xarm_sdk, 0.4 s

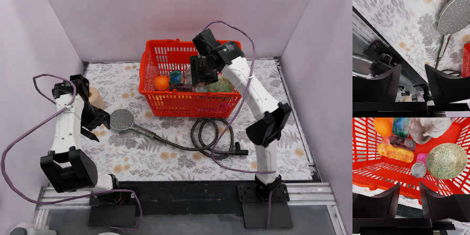R 390 -59 262, 49 19 -85, 16 -98 -13, 46. L 205 336 194, 1 9 -100, 86 -51 -4, 59. Camera -185 28 947, 51 1 -86, -1 -100 -3
right.set_servo_cartesian([389.6, -59.0, 262.0, -171.3, -30.7, 4.6])
right.set_gripper_position(438)
left.set_servo_cartesian([205.2, 336.2, 194.4, -177.6, -4.8, 59.2])
left.set_gripper_position(569)

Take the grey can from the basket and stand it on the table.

right.set_servo_cartesian([409.6, -72.8, 237.2, -175.3, -30.2, -14.5])
right.set_gripper_position(481)
left.set_servo_cartesian([205.1, 336.1, 194.3, -177.6, -4.8, 59.2])
left.set_gripper_position(577)
